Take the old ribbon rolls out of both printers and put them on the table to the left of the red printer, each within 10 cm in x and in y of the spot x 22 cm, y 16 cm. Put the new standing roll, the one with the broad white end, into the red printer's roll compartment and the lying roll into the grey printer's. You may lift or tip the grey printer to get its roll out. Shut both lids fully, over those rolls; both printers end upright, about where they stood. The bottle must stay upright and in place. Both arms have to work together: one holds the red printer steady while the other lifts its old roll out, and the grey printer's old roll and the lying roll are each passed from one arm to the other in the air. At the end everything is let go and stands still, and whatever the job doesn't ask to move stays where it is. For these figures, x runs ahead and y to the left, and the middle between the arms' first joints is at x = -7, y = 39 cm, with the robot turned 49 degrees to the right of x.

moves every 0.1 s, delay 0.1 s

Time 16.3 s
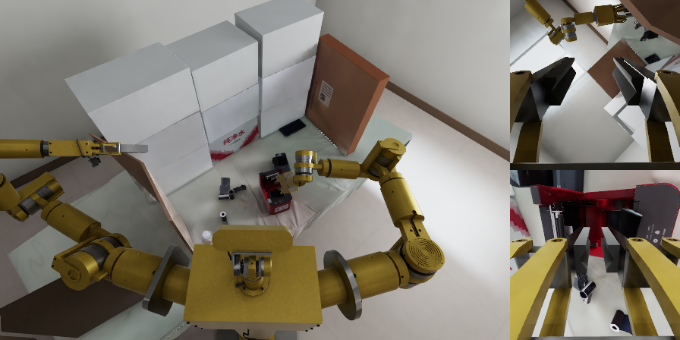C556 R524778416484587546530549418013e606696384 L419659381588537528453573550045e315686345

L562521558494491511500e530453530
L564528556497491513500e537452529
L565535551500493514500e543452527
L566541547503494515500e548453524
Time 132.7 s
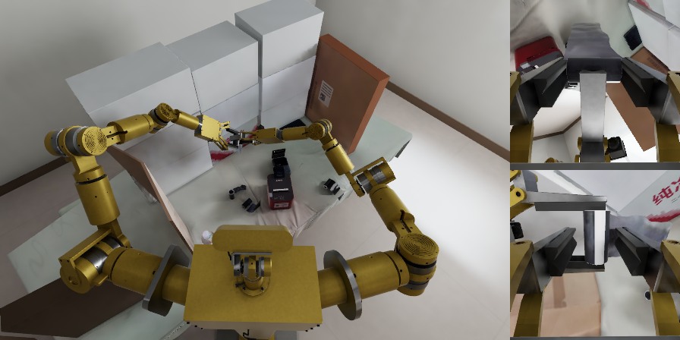C556 R474729446417547529555577533046e599719380 L478731447557576532507457590054e391633363

hold
hold
hold
R500500500500500500494
R500499500500500500494
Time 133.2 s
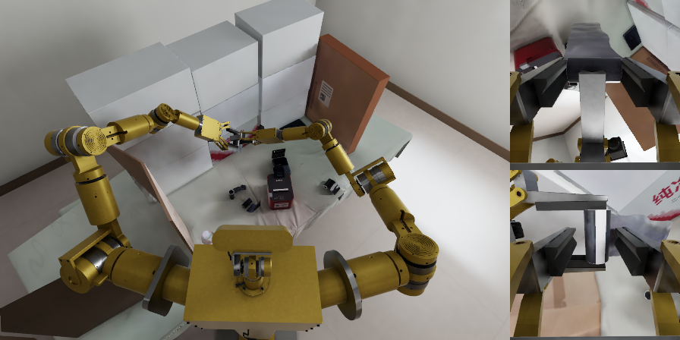C556 R474729446417547529555577533045e599719380 L478731447557576533507456590054e390633363

R500500500500500500489
R500500500500500500489
R500500500500500500489
R500500500500500500489
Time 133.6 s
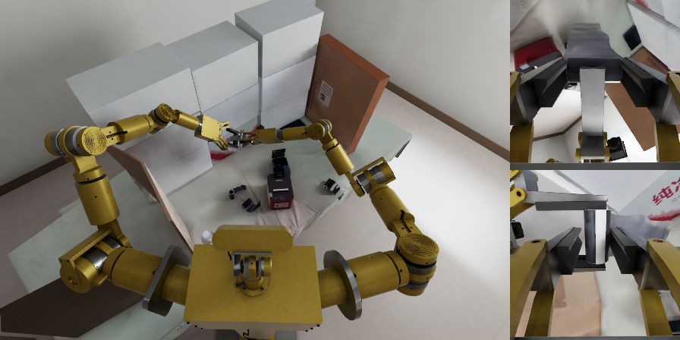C556 R474729446417547529555577533032e599719380 L478731447557576533507456590054e390633363

R500500500500500500489
R500500500500500500489
R500499500500500500494
R500500500500500500494
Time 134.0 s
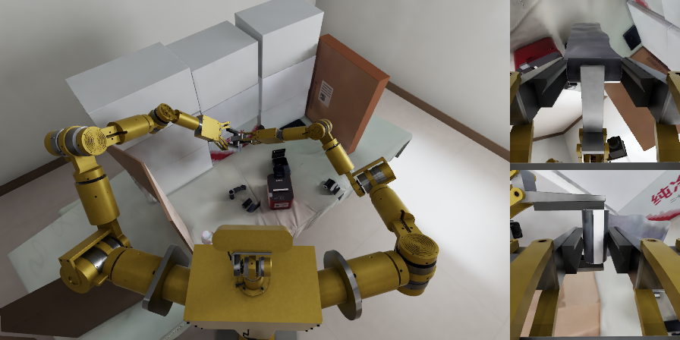C556 R475729446417547530555577533027e599719380 L478731447557576533507456590054e390633363

R500500500500500500494
R500500500500500500504
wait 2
L500499500500500500520
L500500500500500500520
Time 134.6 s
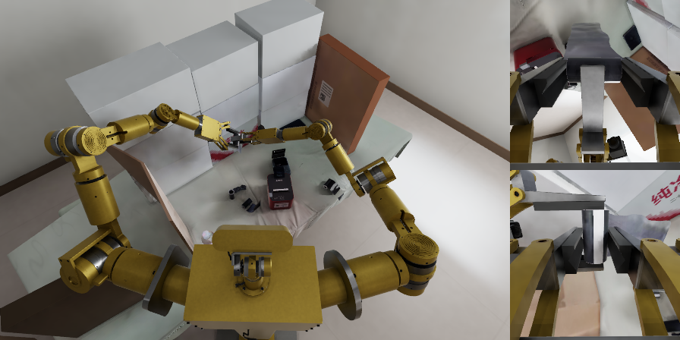C556 R475729446417547530555577533027e599719380 L478731447557576533507456590057e390633363

L500500500500500500514
hold
hold
hold
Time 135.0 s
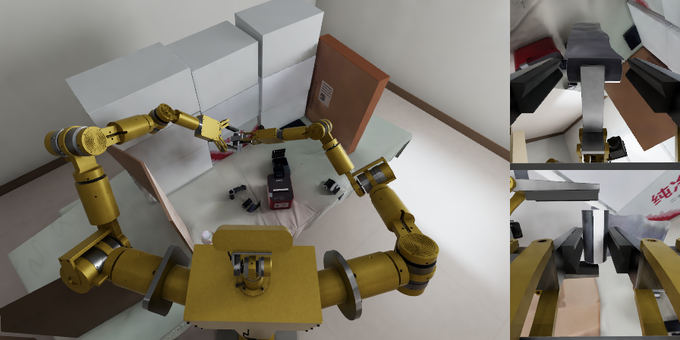C556 R475729446417547529555577533027e599719380 L478731447557576533507456590073e390632362

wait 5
L491488496e494493492
L475467486e482479476
L472461485e479477472
L485476495e488488484
L497492500
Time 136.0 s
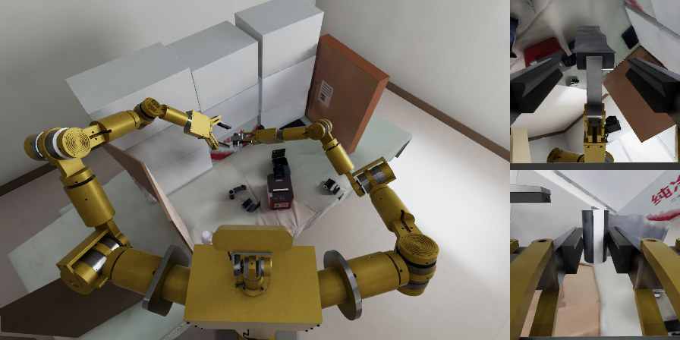C556 R475729446417547529555577533027e599719380 L470720443557576533507456589073e385626356

hold
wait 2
R501502501501499499500e500500500
R502506503503499497500e500500500
R504512505506498495500e499500500
